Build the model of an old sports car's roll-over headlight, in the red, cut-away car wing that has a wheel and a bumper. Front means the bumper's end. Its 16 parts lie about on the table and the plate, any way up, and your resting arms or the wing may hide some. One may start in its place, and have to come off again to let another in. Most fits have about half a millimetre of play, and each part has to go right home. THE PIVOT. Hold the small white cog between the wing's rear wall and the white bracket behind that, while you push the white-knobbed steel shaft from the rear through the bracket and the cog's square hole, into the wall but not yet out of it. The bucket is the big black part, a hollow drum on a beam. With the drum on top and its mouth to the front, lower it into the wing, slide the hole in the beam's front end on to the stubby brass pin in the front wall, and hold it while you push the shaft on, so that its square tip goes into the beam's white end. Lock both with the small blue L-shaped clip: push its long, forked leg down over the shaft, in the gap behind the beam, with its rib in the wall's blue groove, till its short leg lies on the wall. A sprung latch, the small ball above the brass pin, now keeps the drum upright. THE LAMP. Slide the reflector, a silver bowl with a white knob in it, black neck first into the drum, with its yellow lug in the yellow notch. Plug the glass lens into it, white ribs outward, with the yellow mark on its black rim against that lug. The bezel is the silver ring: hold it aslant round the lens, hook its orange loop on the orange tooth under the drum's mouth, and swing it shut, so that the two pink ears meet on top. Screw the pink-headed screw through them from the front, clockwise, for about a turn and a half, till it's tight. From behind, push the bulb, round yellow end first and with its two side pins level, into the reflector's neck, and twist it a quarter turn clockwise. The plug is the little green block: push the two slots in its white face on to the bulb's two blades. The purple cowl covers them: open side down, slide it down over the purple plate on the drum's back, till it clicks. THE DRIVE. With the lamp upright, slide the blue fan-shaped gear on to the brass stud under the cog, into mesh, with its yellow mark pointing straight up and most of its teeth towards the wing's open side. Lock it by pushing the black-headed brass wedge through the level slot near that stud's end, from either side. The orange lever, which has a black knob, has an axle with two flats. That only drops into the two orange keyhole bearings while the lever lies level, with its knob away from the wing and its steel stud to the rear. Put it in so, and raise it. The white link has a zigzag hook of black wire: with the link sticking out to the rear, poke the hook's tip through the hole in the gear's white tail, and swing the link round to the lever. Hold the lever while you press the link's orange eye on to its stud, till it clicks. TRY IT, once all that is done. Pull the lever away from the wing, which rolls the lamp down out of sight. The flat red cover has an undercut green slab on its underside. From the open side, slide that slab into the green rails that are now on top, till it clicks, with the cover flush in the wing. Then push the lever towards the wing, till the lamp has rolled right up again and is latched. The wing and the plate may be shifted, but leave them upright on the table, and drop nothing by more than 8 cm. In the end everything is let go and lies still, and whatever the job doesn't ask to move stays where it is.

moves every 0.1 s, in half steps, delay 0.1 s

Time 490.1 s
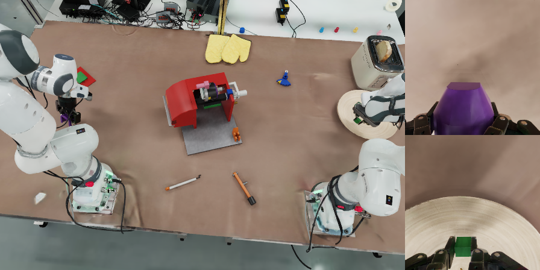C564 R705762402505600508437497577022e681613320 L346765400471588463582503443066e380611357

R513482465491498491490 L518466482
R511480465491498491490 L522480480497502494490
R511482463491498491490 L522486480497502494490
R509492465491500495490 L523484484497502494490
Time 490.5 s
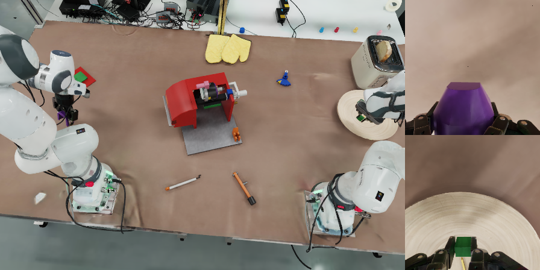C564 R705757402507599508436498577022e676611317 L345761400470588463582504443066e383609352

R505496469492500497490 L521484484497502494490
R500496474494500499490 L521484484497500494490
R496492478 L519484486499500494490
R492488483 L519484486499500494490
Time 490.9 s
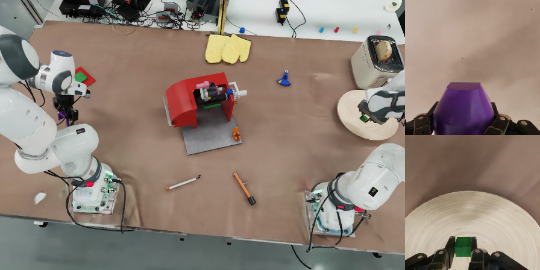C564 R707755399509599506436502577022e675610314 L345761400470588463582504443066e383609352

R491484487 L519484486499500494490
R491486489 L519484486499500494490
R491490489 L519484486499500494490
R491494489 L519484486499500494490
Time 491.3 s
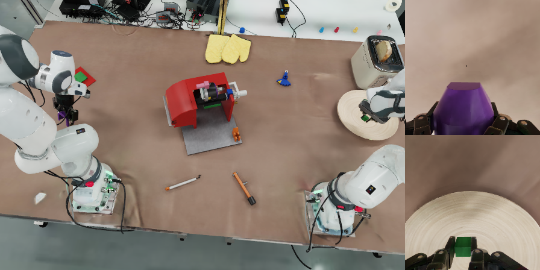C564 R707753399510599505436502577022e675610311 L345761400470588463582504443066e383609352

R491498489 L517484486
R491502487 L511484489
R493502487 L503488494
R493504487 L502492496
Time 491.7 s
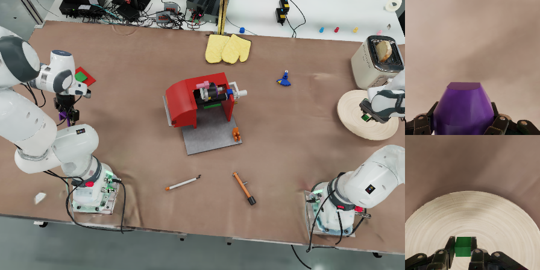C564 R707752399509599506436501577022e676611309 L348759398472588463582502443065e384609350

R493504487 L500496496
R493504487
R493504487
R493504487
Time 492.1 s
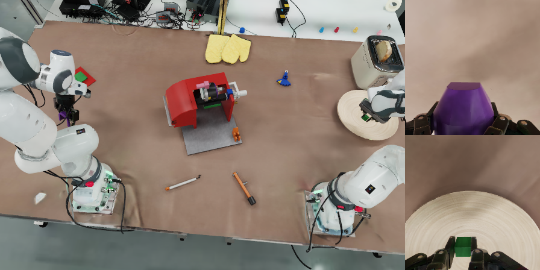C564 R707752399509599506436501577022e676611309 L348759398472588463582502443065e384608349

R493502489
R493504491
R491504493
R491504495
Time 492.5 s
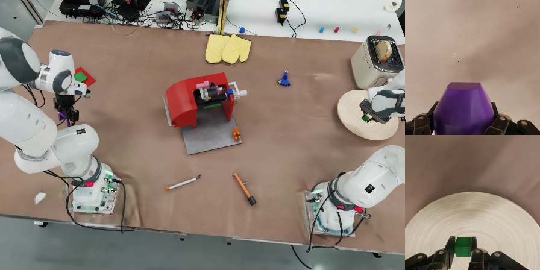C564 R707752398509599505436503577022e676610309 L348759398472589463582502443065e384608349

R491504495
R491504495
R491504495
R491504495
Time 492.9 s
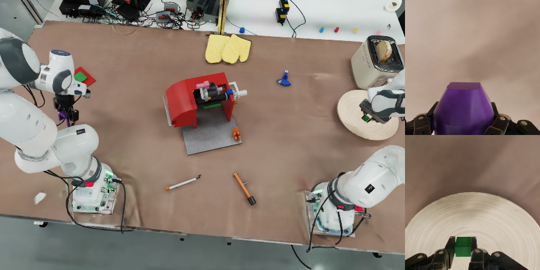C564 R707752398509599505436503577022e676610309 L348759398472589463582502443065e385608348

R494504497
R496502498
hold
hold
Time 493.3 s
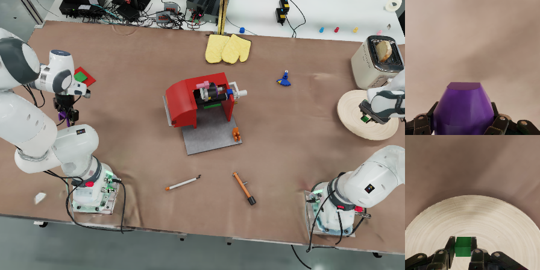C564 R706752398509600505436502577022e676611308 L348759398472589463582502443065e385608348

hold
R478496502498502504490 L518492502502500500490
R458490506495502509490 L538484502506500499490
R430484508493504515490 L563474504510500499490
R411480514492506519490 L579464505512500501490
R407478517492508521490 L579460503514500501490
